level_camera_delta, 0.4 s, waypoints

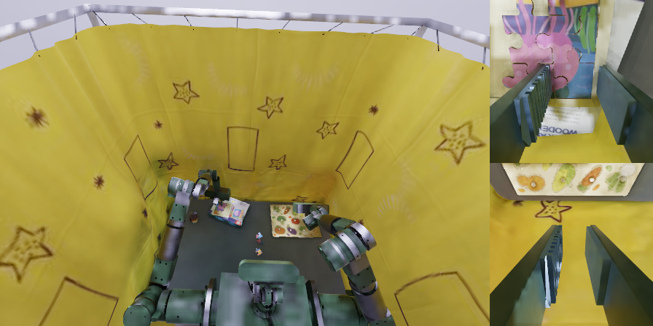R 348 918 594, 2 77 64, -100 1 2, 18. L -137 1095 713, 0 100 0, -98 0 19, 36. Camera 1147, 2 71 70, 100 -3 0

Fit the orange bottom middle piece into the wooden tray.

R500500500500500500499 L500500500500500500506
